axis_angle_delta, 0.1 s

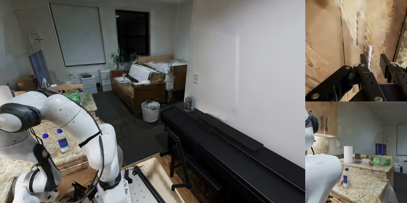R 294 290 -64, 86 -26 -45, 46 0 89, 27. Camera -576 45 757, 80 -43 -41, -47 -88 0

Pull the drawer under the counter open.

position: 0.7 -0.2 -0.4; rotation: 0.21 0.96 -0.19 0.3; gripper: 2.7
